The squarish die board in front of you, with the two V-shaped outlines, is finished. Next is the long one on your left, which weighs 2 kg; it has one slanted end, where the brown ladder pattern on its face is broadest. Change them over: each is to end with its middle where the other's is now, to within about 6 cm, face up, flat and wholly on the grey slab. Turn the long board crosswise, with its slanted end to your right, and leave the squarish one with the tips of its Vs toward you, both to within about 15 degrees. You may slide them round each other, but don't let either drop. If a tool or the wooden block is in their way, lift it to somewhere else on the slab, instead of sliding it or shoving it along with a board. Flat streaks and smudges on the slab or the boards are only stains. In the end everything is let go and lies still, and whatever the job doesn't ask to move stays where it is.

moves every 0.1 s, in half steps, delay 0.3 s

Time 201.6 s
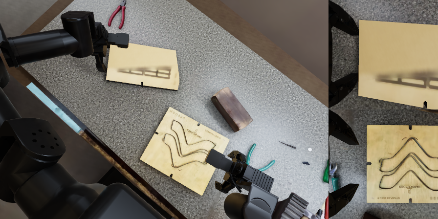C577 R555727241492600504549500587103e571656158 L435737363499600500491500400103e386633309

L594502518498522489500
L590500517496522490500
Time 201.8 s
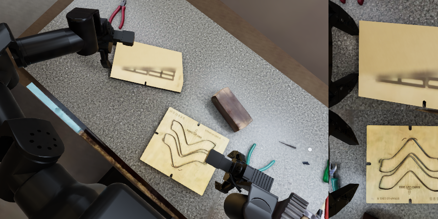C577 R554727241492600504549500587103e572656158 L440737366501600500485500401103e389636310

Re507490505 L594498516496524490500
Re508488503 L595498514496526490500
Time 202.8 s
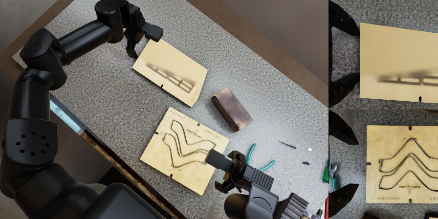C577 R554727241492600504549500587103e573654158 L474737375511599494449500414103e415649315

L509500495
L510500494
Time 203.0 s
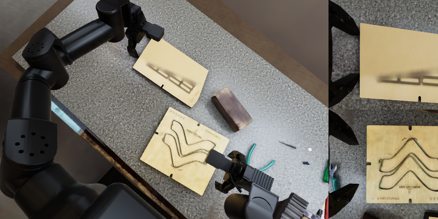C577 R554727241492600504549500587103e573654158 L475737375511599493448500414103e416649315

L509500495
L504500496
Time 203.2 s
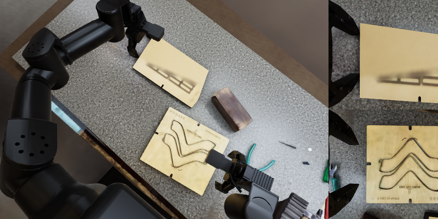C577 R554727241492600504549500587103e573654158 L475737375511599493448500414103e416649315

hold
hold
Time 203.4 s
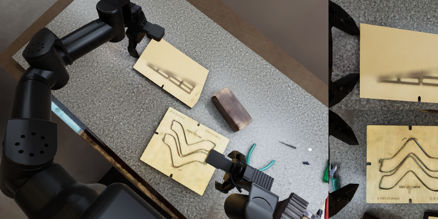C577 R554727241492600504549500587103e573654158 L476737375511599493448500415103e416649315

hold
hold
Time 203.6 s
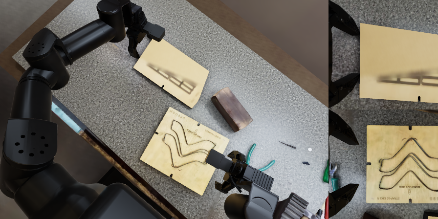C577 R554727241492600504549500587103e573654158 L476737375511599493448500415103e417649315

R500512500 L496486501
R499524499 L490472506
R496544498 L486446505
R493556498 L483428502
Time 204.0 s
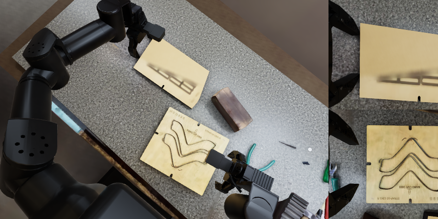C577 R555727241492600505549500587103e573654158 L476737374511599492447499415103e416649315

R478542506499502501500 L481446485
R461522513 L481470469503498500500
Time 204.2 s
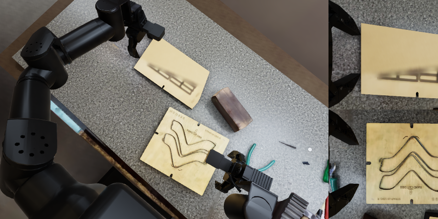C577 R555730242493600505549499587103e572655158 L476734373512599491447499415103e415648315

R436506527503506503500 L476488443501500499500
R417502533502510506500 L471490432
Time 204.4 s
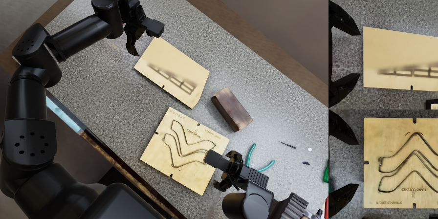C577 R555734242493600505549499587103e571656158 L476728373512599491447499415103e412646316

R400500541504510507500 L468492424500498500500
R398500542502510506500 L471492419499498499500
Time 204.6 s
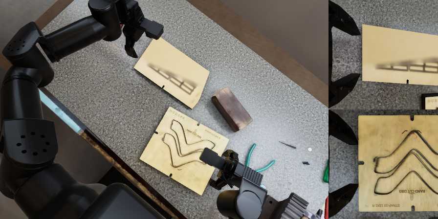C577 R551736244493600505552499586103e570660162 L476724367514599491447500415103e406644315

R397500543502510506500 L471490419499498499500e442470480
R401500545504510507500 L471490416e447466480
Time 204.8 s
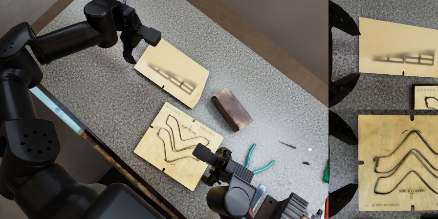C577 R543737247492599506556499583103e567663167 L475723359515598491447500415103e399641313

R410500543502510506500e445538562 L473492412497498500500
R417500539504510504500 L474492411497498500500
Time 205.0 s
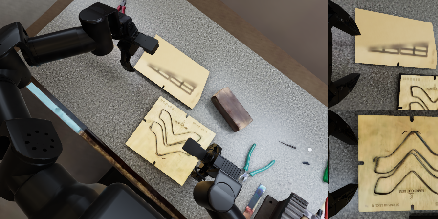C577 R533737251491599508560499580103e564667174 L473721350517598490447501415103e393638311

R432504526501508504500 L475490415499498499500
R455502516500504503500 L480490411500498497500
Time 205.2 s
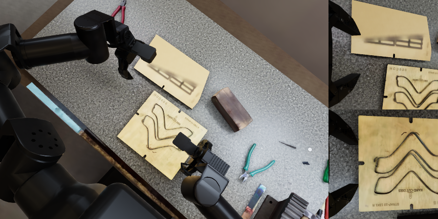C577 R526736255489599509562499578103e560669179 L472720343518598490448501415103e389636310

R490494504501502501500 L481490412500498497500
R510486491 L487490410499498499500
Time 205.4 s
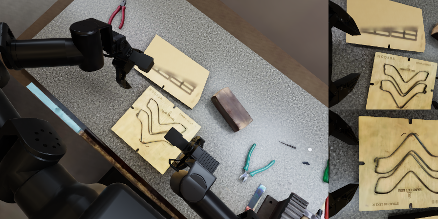C577 R517736259488599511566499575103e554673186 L471719331521597487448500415103e385629308

R543462476501504501500 L497492409499496499500
R564442467501506501500 L507494403499498496500
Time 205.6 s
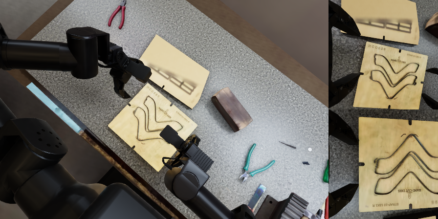C577 R514736261488599512567499574103e552674188 L471718320523596486449500414103e382624308

R582430460504508502500 L521498404
R589422456504508502500 L534502406500500497500
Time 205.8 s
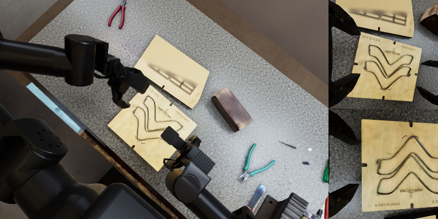C577 R515734259487598512567500574103e554674186 L471717310525596485450500414103e381620307

R595424450504508502500 L567502403498504494500
R599428449504508502500 L576506408500506497500
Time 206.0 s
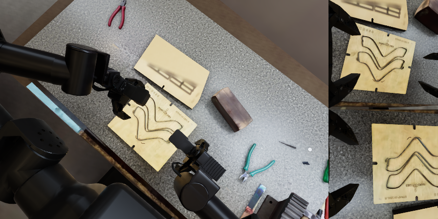C577 R520730256487598512568500573103e557672182 L472716302526595484450500413103e381619307

R604442442504510502500e533450396 L598510408500510497500e633662499
R608450441504510502500e522448389 L607512410501514499500
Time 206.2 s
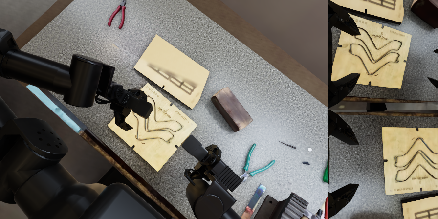C577 R528722251486598513570501571103e563668176 L474717292526595485451499413103e383627308

R613456440506510500500 L614516415504516502500
R617466439506512500500 L623520436511518506500e723482546
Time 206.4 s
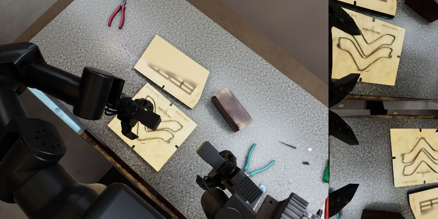C577 R540714244485598515572501569103e568662164 L482719282525596484449499414103e394645308

R606476438503512500500 L636520436515522508500e737478523
R601480442501512501500e493446423 L634518446517522507500e716476493
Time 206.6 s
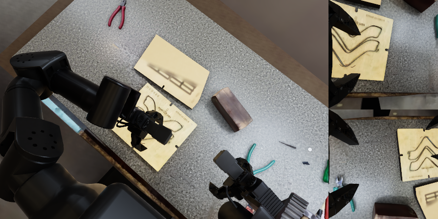C577 R548710240484597516574501568103e570658155 L488720273524595481445497416103e404654309

R570486459501508501500e499454448 L593512469512516505500
R553488472500506497500 L555510483508510503500
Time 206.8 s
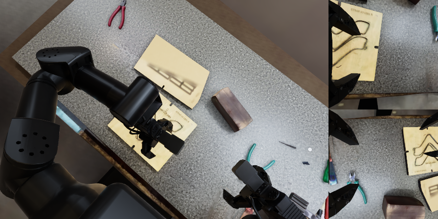C577 R559706234484597519575500566103e569654144 L496723266521596480442496418103e421654313

R519498486 L524508497504504502500
R509502495 L507504505e511486503
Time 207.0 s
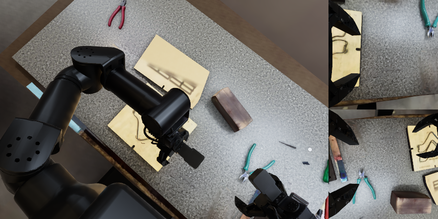C577 R570704228484597520578500563103e568648136 L512725258517597484435499424103e446652312

L501504513e502486506
L502504517
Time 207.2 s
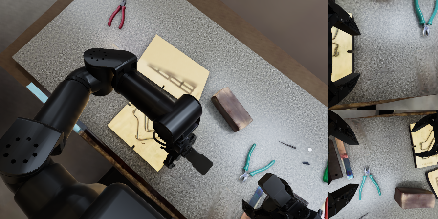C577 R573703226485597521579499562103e568646133 L516726256516598485433499426103e452651311

L500504516
L501502513
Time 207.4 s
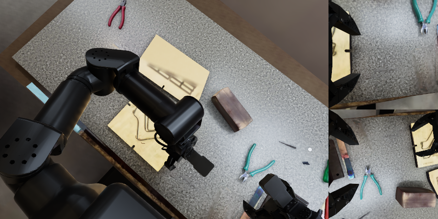C577 R574703225485597521579499562103e568645133 L516726254515598484432498427103e454651310

L498502510
L500502506
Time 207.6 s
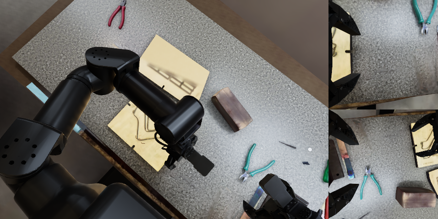C577 R574703225485597521579499562103e568645133 L516726255515598484432499427103e454650311

hold
hold
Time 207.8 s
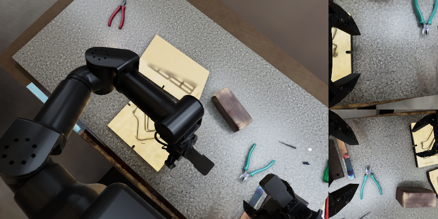C577 R574703225485597521579499561103e568645133 L516726256515598485433499426103e454650311

hold
L504512504
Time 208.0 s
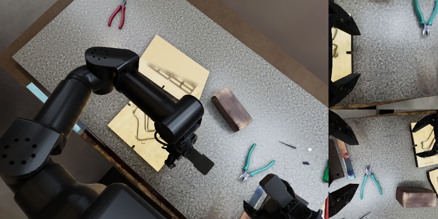C577 R574703225485597521579499561103e568645133 L516726256515598486433499426103e453650311

L511524506501498499500
L504540504
L499554501e502486506
L475540511e488472519
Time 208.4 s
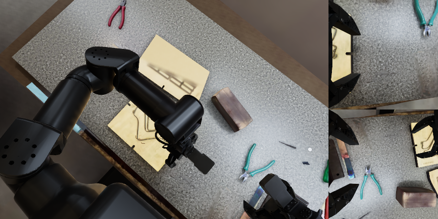C577 R574703225485597521579499561103e568645133 L517727257515598486433500426103e453650311

L461516535
L442502546503500503500
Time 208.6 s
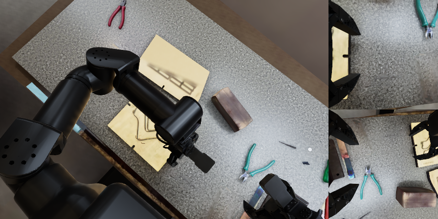C577 R574703225485597521579499561103e568645133 L518732257517598486434501425103e453649311

L420502552
L410502558504500504500
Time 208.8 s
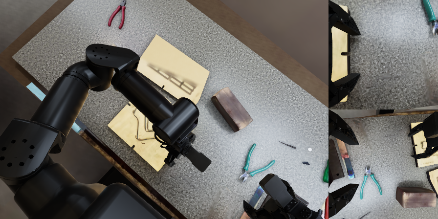C577 R574703225485597521579499561103e568645133 L516736259516598486433500425103e451647313

L408502563
L408502563504502504500
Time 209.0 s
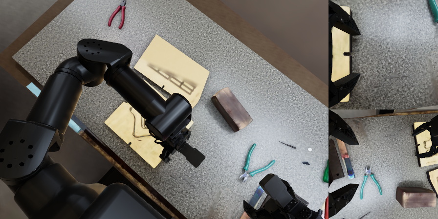C577 R574703225485597521579499561103e568645133 L510736263515598486433500426103e445645316

L408502565504502504500
L411500566
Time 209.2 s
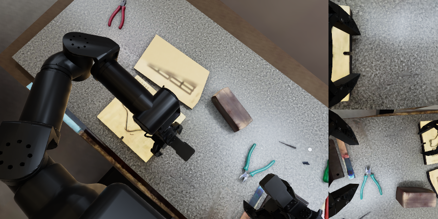C577 R574703225485597521579499561103e568645133 L501736268515598487433500426103e437641319

L411500568502500506500
L409500570502500506500
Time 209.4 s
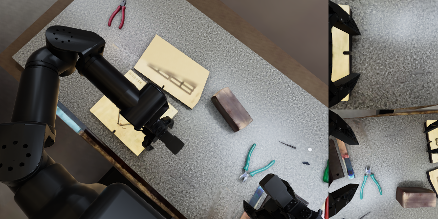C577 R574703225485597521579499561103e568645133 L493736275513598488432501427103e427637321

L415500570503502503500
L414500571504500504500
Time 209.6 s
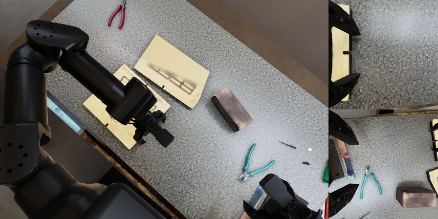C577 R574703225485597521579499561103e568645133 L487736279513598489431501428103e420633321

L415500573
L421498573503498503500e394490444
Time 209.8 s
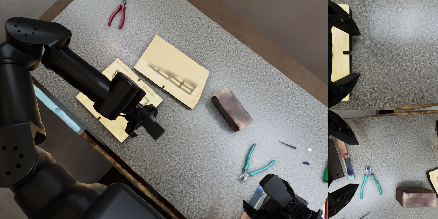C577 R574703225485597521579499561103e568645133 L476736288511599489430500429103e407628320

L419500577503498503500e404494440
L418506576503498503500
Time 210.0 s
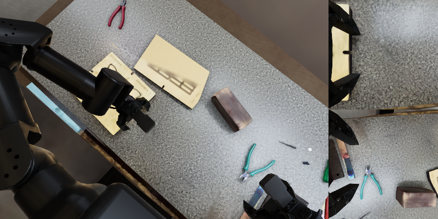C577 R574703225485597521579499561103e568645133 L468736295509599490429500430103e397625316

L416506574502496506500
L426504576502496506500
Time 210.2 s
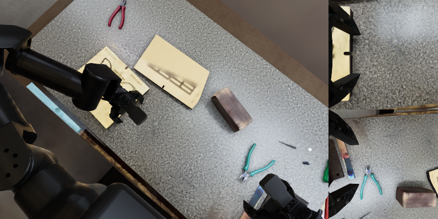C577 R574703225485597521579499561103e568645133 L461736302509599491428501431103e387624311

L436502576
L454500560
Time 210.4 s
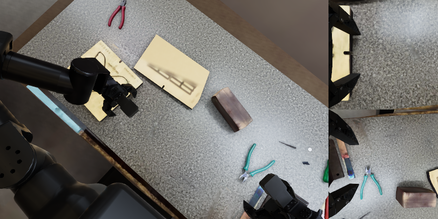C577 R574703225485597521579499561103e568645133 L453736309508599492428500431103e380623306

L468498545504496502500
L486498520
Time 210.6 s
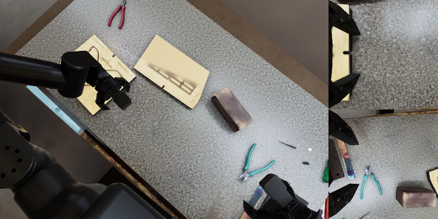C577 R574703225485597521579499561103e568645133 L446737316507599492428499431103e376622302

L497498508
hold
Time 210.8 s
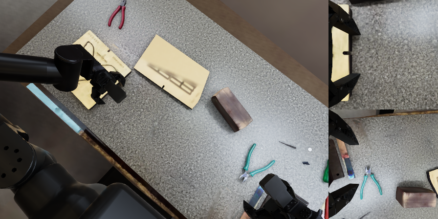C577 R574703225485597521579499561103e568645133 L442737322506600493429499430103e374622301

hold
L506486498
